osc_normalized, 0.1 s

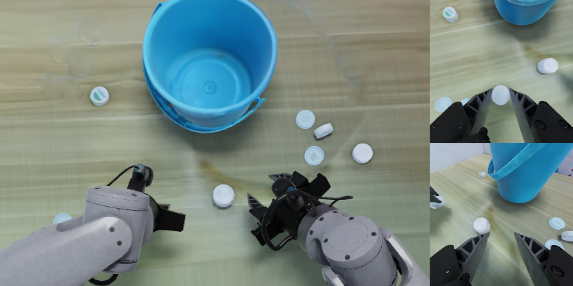R 296 -86 59, 59 39 -71, 55 -84 0, 44. L 278 106 59, 24 -8 -97, -29 -96 0, 32. Camera 100 15 1097, 26 -3 -97, -12 -99 0

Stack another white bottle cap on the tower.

[0.022, -0.099, -0.013, -0.005, 0.001, -0.020, -0.14, -0.005, -0.085, 0.002, 0.007, 0.007, -0.056, 0.36]
